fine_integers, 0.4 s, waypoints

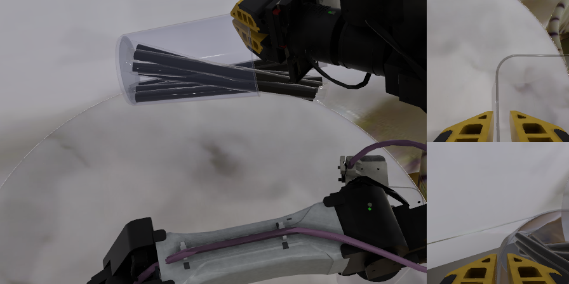R 287 -44 427, 66 67 -33, -27 -19 -94, 8. L 132 -193 165, 58 -21 -79, -19 -97 12, 13. Camera -183 52 897, 54 -7 -84, -13 -99 0
28739,-4438,42681,-17693,7852,-4840,765,13163,-19292,16477,28096,-2157,9354,1251

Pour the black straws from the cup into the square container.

28742,-4434,42685,-17685,7835,-4840,0,13411,-19071,16554,28083,-2123,9336,0
